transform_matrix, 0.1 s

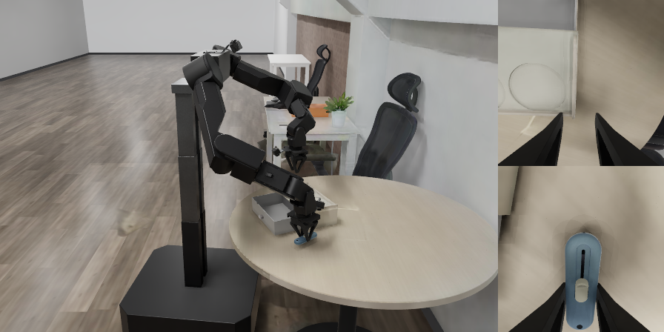R 518 -426 29, 10 5 -99, 77 -64 4, 29. L 469 -72 152, 1 -1 -100, -49 87 -1, 34. Base. Camera 491 -1816 799, -12 93 -34, 99 12 0
right matrix: 0.637 0.765 0.096 0.518 0.764 -0.643 0.052 -0.426 0.101 0.041 -0.994 0.029; gripper: 0.029
left matrix: -0.870 -0.492 0.006 0.469 -0.492 0.870 -0.006 -0.072 -0.002 -0.008 -1.000 0.152; gripper: 0.034
base: 0.000 0.000 0.000

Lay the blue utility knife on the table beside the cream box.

right matrix: 0.637 0.765 0.096 0.517 0.764 -0.643 0.052 -0.425 0.101 0.041 -0.994 0.024; gripper: 0.000
left matrix: -0.881 -0.473 0.002 0.468 -0.473 0.881 -0.004 -0.077 0.000 -0.005 -1.000 0.137
